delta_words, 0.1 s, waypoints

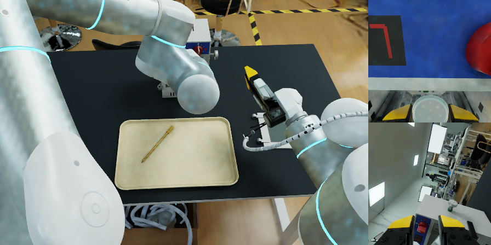R 197 640 694, -38 -16 91, 18 95 24, 32. L 13 721 821, -6 44 90, 100 0 7, 46. Camera 857, 1 79 62, 100 -1 0

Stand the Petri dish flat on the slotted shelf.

R right 0 tipaway 0 close 1 L down 2 away 9 tipaway 0 close 46
